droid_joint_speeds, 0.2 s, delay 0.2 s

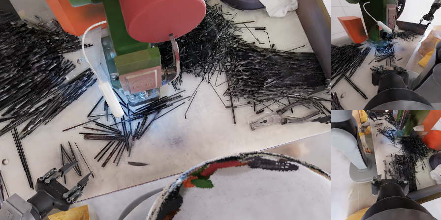R joints -134 29 88 118 15 -5 -70, 225 -369 97, 12 44 -89, 98 -20 3, 61. L joints 118 -58 -60 -133 -10 20 51, 232 205 66, 46 -57 -68, -78 -63 0, 42. Camera 89 37 943, 26 -7 -96, -26 -97 0

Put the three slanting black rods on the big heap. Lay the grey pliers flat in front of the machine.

[-0.15, -0.08, 0.09, 0.01, 0.00, 0.04, 0.03, 0.42, -0.03, 0.05, 0.04, 0.00, 0.01, 0.04, 0.01, 0.61]
